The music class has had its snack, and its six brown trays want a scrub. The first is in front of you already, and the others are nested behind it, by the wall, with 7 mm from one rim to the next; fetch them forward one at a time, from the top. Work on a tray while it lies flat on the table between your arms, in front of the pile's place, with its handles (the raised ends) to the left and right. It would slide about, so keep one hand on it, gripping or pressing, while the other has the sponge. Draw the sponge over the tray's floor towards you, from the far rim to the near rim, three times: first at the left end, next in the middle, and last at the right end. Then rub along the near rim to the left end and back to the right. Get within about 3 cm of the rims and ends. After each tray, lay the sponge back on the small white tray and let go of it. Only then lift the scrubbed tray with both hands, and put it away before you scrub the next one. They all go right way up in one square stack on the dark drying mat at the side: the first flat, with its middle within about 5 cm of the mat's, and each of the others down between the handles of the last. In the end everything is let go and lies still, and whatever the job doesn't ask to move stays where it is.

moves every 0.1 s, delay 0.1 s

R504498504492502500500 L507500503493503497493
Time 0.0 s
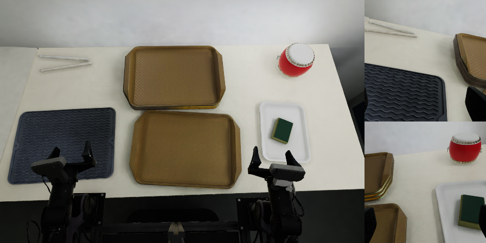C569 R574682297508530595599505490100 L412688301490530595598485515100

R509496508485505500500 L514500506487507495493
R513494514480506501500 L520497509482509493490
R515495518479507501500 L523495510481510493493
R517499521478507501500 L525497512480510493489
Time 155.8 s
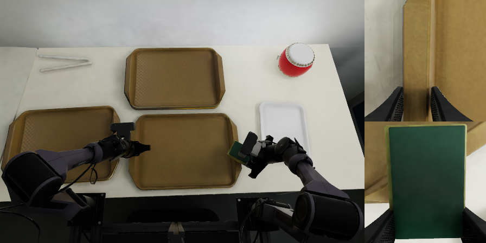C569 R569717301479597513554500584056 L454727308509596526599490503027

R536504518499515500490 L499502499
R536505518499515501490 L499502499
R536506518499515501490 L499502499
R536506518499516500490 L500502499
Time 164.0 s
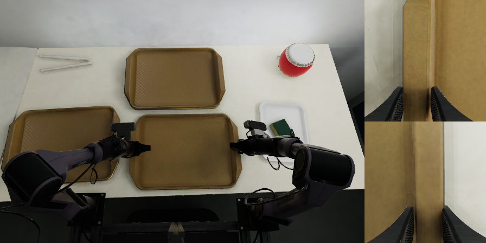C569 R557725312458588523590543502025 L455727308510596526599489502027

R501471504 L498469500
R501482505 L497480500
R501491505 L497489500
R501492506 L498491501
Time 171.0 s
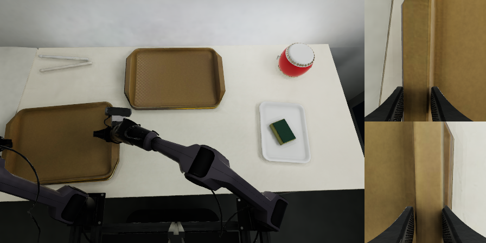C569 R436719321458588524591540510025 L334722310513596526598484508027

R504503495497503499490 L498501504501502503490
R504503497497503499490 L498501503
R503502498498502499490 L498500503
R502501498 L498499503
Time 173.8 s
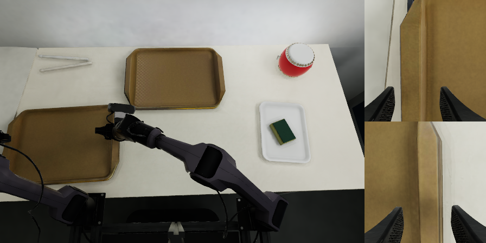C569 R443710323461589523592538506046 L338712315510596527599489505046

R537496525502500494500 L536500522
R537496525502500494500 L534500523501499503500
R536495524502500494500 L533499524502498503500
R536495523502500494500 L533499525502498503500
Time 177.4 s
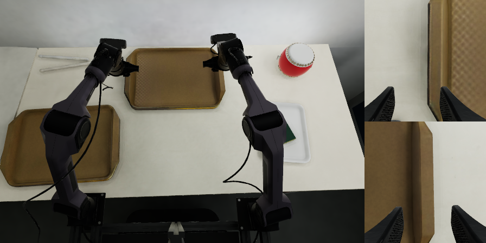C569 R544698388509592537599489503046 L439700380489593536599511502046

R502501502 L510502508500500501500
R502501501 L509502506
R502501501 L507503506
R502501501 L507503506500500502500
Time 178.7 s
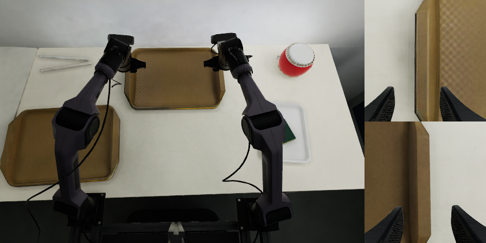C569 R544699388510592537599488503046 L445700383487592536599513502046

L500502501
hold
hold
hold
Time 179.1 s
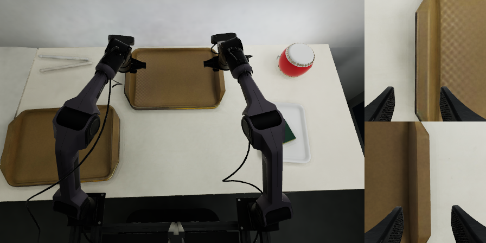C569 R544699388510592537599488503046 L445701383487592536599514502046

hold
R500511506 L500510507
R500522511 L499521513
R501532515 L498529517
R502535517 L497532519
R502535518 L496531519
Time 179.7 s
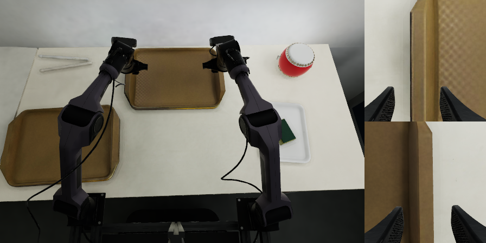C569 R544708391511593535599487504046 L446709387487593535599514501046

R502533518 L494530519
R502534514 L494531514
R502533511 L495531510
R502523507 L496522506
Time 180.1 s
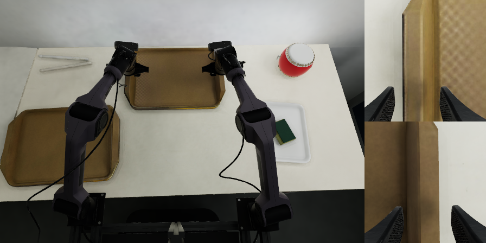C569 R545719395510593536599487504046 L445720391487593535599514501046

R502513504 L496513502
R502506502 L496506501
R502502502 L496502501
R502502501 L495502500
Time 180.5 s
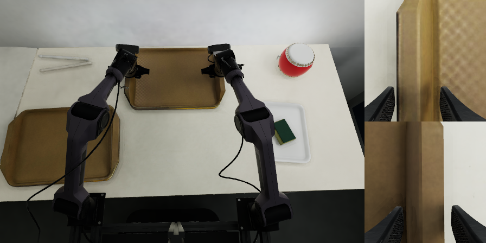C569 R545722396510593536599487504046 L445723392487592536599514501046

R502502501 L495502500
R502502501 L496502500
R502501501 L497501500
hold
hold
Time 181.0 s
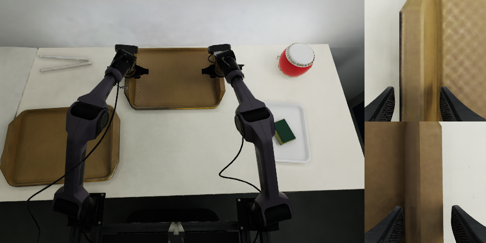C569 R545723396510593537599488504046 L444724392487592536599513502046

hold
R500499500501500500460 L500499500501500500460
R500500500501500500460 L500499500501500500460
R499498500501500500470 L501498501501500500470
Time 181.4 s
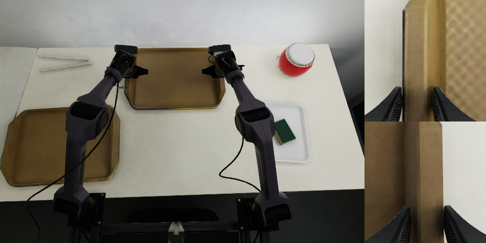C569 R545723396510592537599488503031 L444724392487592536599514502031

R500498500501500500470 L501499501501500500470
R500498500500500500470 L501499500501500500471
R500493500 L500494500
R500488500 L500489500
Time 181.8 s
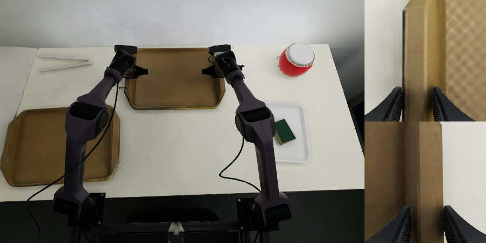C569 R545723396510592537599488503031 L444724392487592536599513502031

R500473500 L500473500
R500458499 L499458499
R500463500 L500462500
R500474500 L499473500
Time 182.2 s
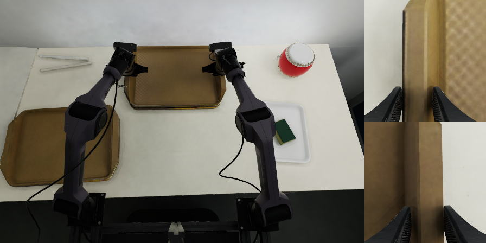C569 R546716396511593536599488502031 L444717392487592537599513502031

R500484500 L500485499
R500490500 L500490499
R500490500 L500491499
R500491500 L500491500
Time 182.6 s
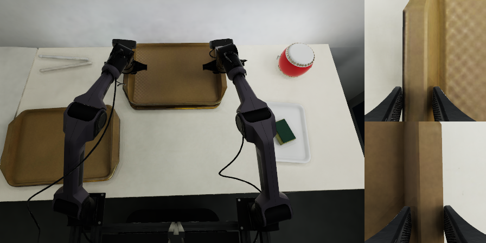C569 R546715396511593536599488503030 L444715392487592536599513502031

R499492501 L499491501
R499494501 L499494501
R499497501 L499497500
hold
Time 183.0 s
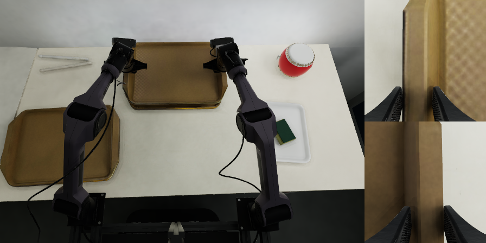C569 R546713396511593536599488503030 L444713392487592537599513502031

hold
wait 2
R501502487 L502502487
R504504473 L504505473
R505505465 L505506465
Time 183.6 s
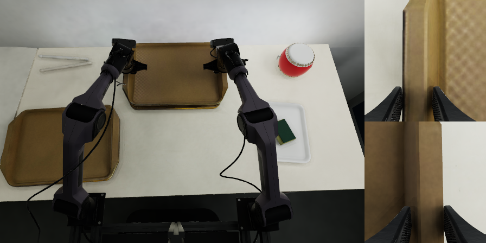C569 R546713391510593535599488503030 L445713387486593535599514502031

R505505463 L507506464
R505504463 L506506464501501500490
R505504463 L506505464
R506504463 L506506463
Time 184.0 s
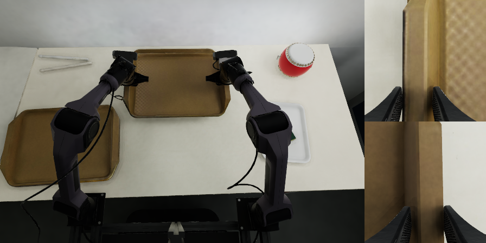C569 R548713378510593536599488503030 L446714374486592536599514502031

R506504462 L506506462
R506505462 L506506462
R506505461 L506507461
R506506461 L506507461
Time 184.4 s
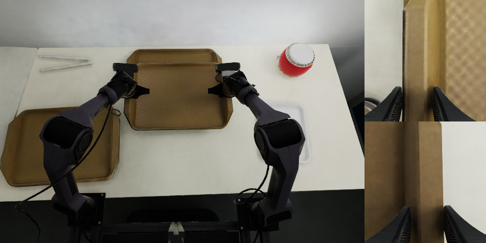C569 R550714365510593537599488503030 L448714360487592537599514502031

R506506460 L505507460
R506506460 L505507460499500500490
R507507460 L505507459
R507507460499500499490 L505508459
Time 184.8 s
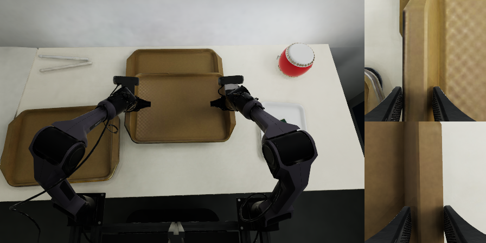C569 R552714351510592537599488502030 L450714347487592537599513502031

R506507460 L505508458
R507508459 L504508458
R507508457 L504508458
R508509457 L504508458
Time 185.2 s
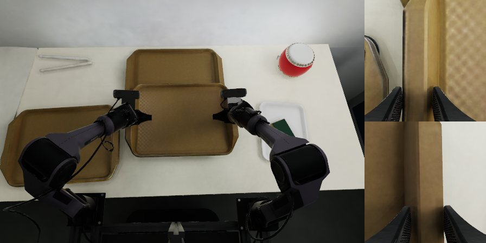C569 R553714338510592538599488503030 L451715334487592538599513503031

R508509457 L504507458
R508509457 L504507457498500501490
R508509456 L504507457
R508509456 L503507456497500502490
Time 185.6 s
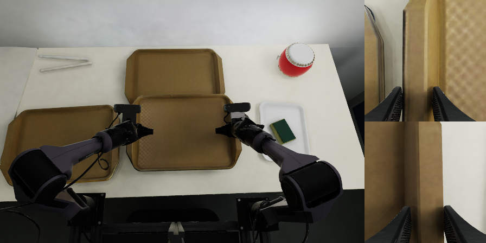C569 R555714325510592539599488502030 L453715321488592538599512503031

R508509456 L503507456497500502490
R507516462 L501513461
R505521469 L500519468
R504519479 L499518478
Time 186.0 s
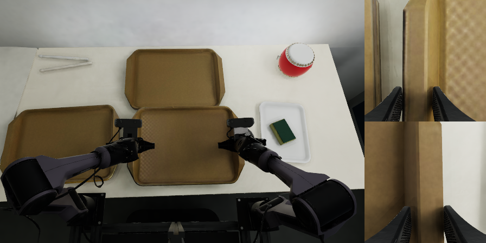C569 R557717313510592539599488503030 L455717309488592538599512503031

R503519489 L498519489
R503520495497501499490 L498521496
R503522496496501498490 L497522499498501502490
R502521496496501499490 L497520499498501502490
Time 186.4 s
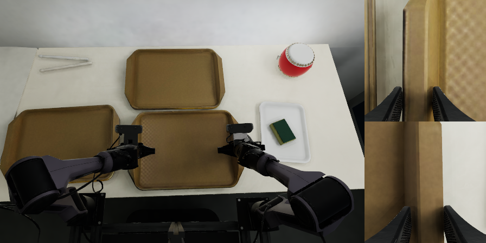C569 R557720313510591540599488503030 L455721308488592538599512504030

R502520496497501499490 L497518499498502502490
R502519495497501499490 L497517498498502502490
R503517494497501499490 L497515498498502502490
R503516494496501499490 L497516496497501502490
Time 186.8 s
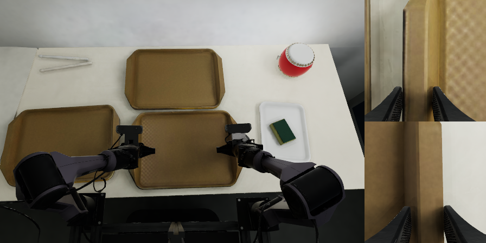C569 R556724314510591541599488503030 L454724309487591539599512504030

R502517493496501499490 L497516496497501502490
R502515492496501499532 L497514495497501502533
R502512492496501499532 L497511495497502502533
R502510491496501499526 L497509495497502502526
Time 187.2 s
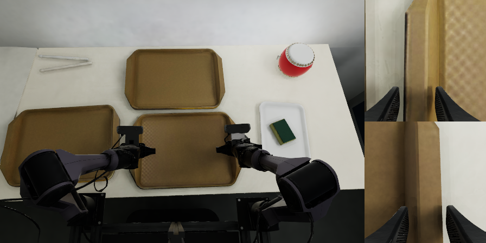C569 R556725314509591541599488504055 L455726309488591539599512503056

R503510490496501499507 L496509494497501502506
R503510491496502499500 L496509494497501503500
R504510491496502499500 L496509493497501503500
R504509491497502499500 L496508494497500502500
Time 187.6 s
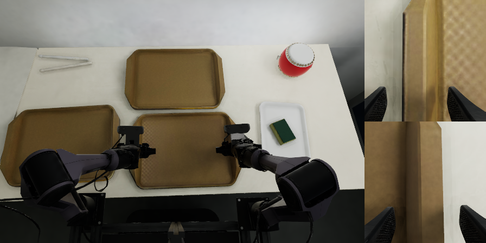C569 R556726314510591539599488504062 L455727309487592538599512503062

R503506493 L497505495
R501503496 L498503497
L499502498
L499501499
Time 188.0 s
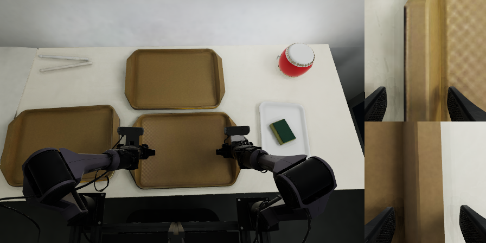C569 R557728312510592538599488503062 L454728308487592537599514502062

hold
hold
hold
hold
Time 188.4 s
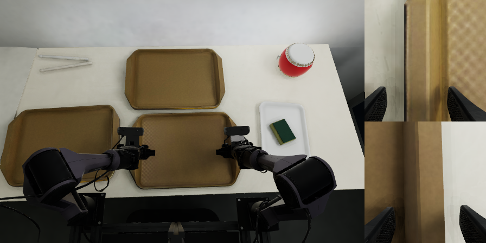C569 R557728312510592538599488503062 L454728308487592537599514502062

R501486500 L502494500
R501472500 L503489500
R513469504499497500500 L503486501
R523473508498496502500 L504485503
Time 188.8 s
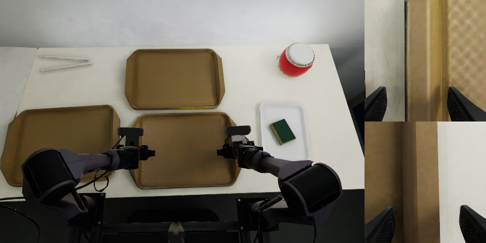C569 R558723311511593536599487504062 L454727307486593535599514502062

R532482512498493502508 L504488504501500498495
R535487514498492503508 L505491505500500496495
R536489516499491503509 L505493505500500494491
R537489518500491503505 L506494506500500493493
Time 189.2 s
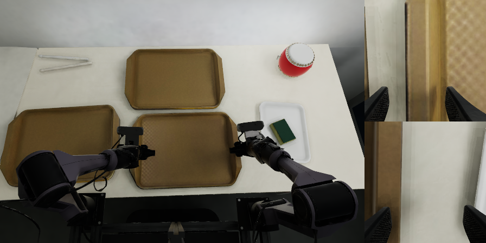C569 R570720312506595530599490511072 L454726307487593534599513502054

R538489518500491503507 L507494506500500492492
R539491516500491503505 L505495505499500492495
R539492515499492503507 L504496504499500492500
R539492515499492502505 L502496503498500492500
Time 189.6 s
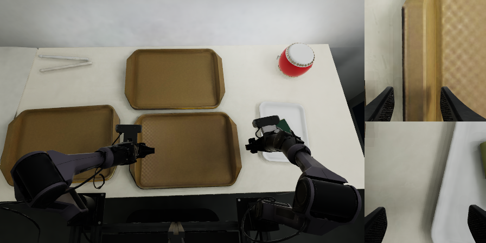C569 R583718316500596528598494520081 L455725308494595532600505502047

R540492515498492502506 L501497503498500492500
R541492515498492502500 L501497503498500493500
R528493511500494501500 L502497502500500495500
R525494510500495501505 L501496502500500495500
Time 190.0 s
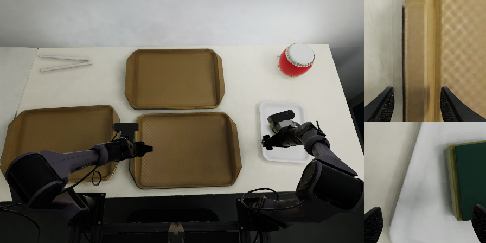C569 R595716319495597525596498528086 L455725308500596528600499502047

R525494509500496501505 L500496503500500495500
R527493510500496501500 L500496503500500495500
R519494508 L501496503500500496500
R516495507500498501505 L501496503501500496500
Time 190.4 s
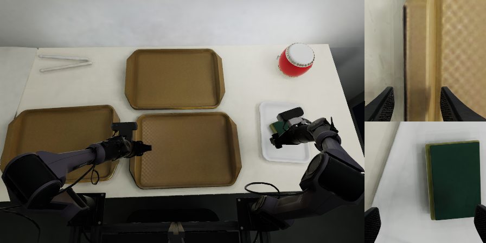C569 R602716321493597523595499532091 L454725308504596526600495503047

R515495506500498500505 L501496503501500496500
R516495506500498500500 L501497503501500497500
R515495506 L501497502501500497500
R514495505501498500500 L501497502
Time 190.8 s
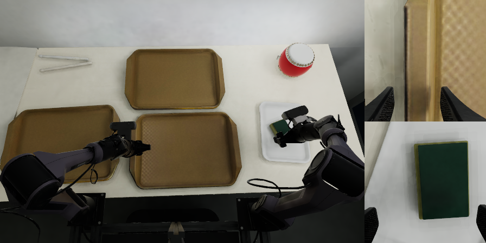C569 R606715322491597522594501534095 L454725309506596526600493503047

R513495505501497499500 L501497502500500497500
R513495505 L500497502
R513495505500498499500 L500497502
R510496504 L501498502
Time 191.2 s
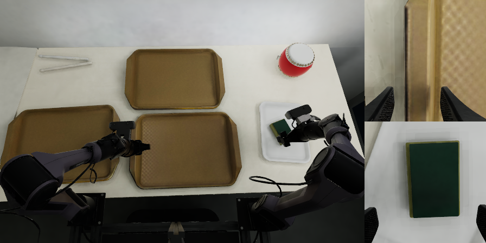C569 R608715322490597522593502536095 L454725309508596525600491503047

R508496503
R506496503
R506496503
R505496503
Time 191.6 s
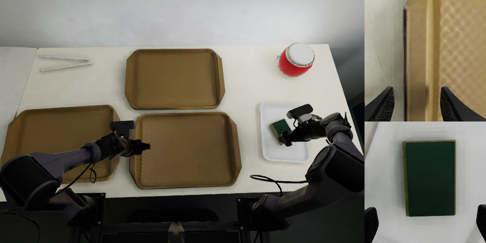C569 R609715322489597521593502536095 L454725309509596526599490503047

R505496503
R504497503
R503498502
R501499501
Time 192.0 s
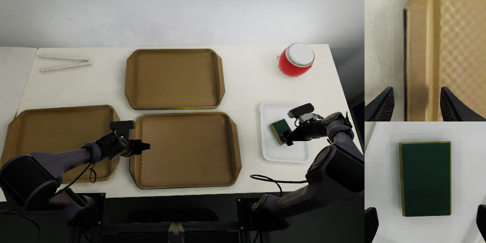C569 R610714323490597522593501536095 L454725309509596526599490503047

hold
hold
hold
R500513500500500500488 L500506500
R501527500500499500488 L500512500
